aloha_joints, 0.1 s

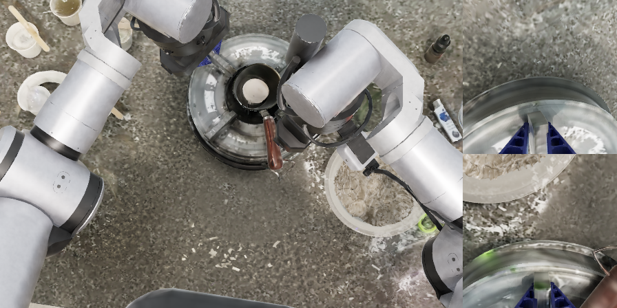R joints -69 -34 46 -81 -64 96 90, 431 -92 107, 0 0 -100, -80 60 0, 12. L joints -73 17 -19 -47 40 88 10, 542 65 108, 20 -15 -97, 79 -56 25, 16. Camera 140 -26 1048, 25 4 -97, 14 -99 0
[-1.267, 0.289, -0.327, -0.828, 0.693, 1.534, 0.168, 0.15, -1.205, -0.595, 0.800, -1.417, -1.114, 1.683, 1.566, 0.11]

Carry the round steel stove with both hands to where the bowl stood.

[-1.264, 0.291, -0.330, -0.841, 0.693, 1.537, 0.165, 0.00, -1.203, -0.598, 0.799, -1.424, -1.115, 1.680, 1.568, 0.00]
